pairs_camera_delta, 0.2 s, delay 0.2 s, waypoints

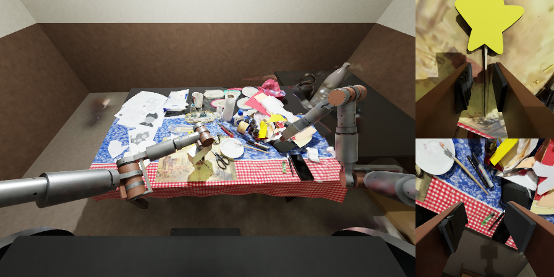R 398 -7 716, -12 46 88, 86 -40 32, 45. L -41 127 847, -1 61 79, 69 -57 44, 23. Base. Head 0 52. Camera 769, 1 -61 -79

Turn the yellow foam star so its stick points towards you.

R: position x=+0 y=+0 z=+0 rotation rx=+0.1 ry=+0.0 rz=+0.0 grip=-1 | L: position x=+2 y=+2 z=+1 rotation rx=-0.7 ry=+0.3 rz=-0.3 grip=-1 | base forward=+0 left=+0 turn_left=+0.0 | head pan=+0.0 tilt=-0.2
